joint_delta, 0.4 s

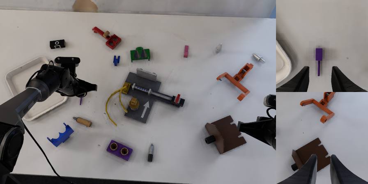R joints -10 49 -46 -1 55 1, 225 -317 247, 60 -8 -80, -12 -99 1, 17. L joints -13 102 -61 1 37 -12, 369 237 73, 26 -1 -97, 1 -100 1, 30. Camera -1 -14 873, 43 4 -90, 6 -100 -2

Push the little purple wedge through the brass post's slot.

R500500500500500500499 L501517502511482493501
